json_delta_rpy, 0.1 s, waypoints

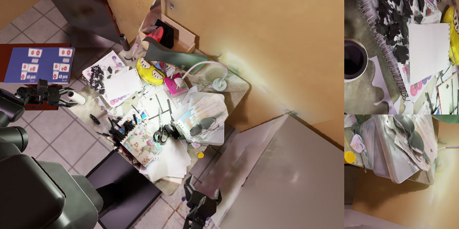R 366 -312 165, 79 26 -55, 31 -95 0, 107. L 187 451 57, 66 -38 -64, -50 -87 0, 65. Camera 323 -159 892, 19 19 -96, 70 -71 0

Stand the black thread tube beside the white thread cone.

{"left": {"position": {"x": -0.3, "y": -0.5, "z": 5.1}, "rotation": {"roll": 0.0, "pitch": 0.1, "yaw": 0.3}}}
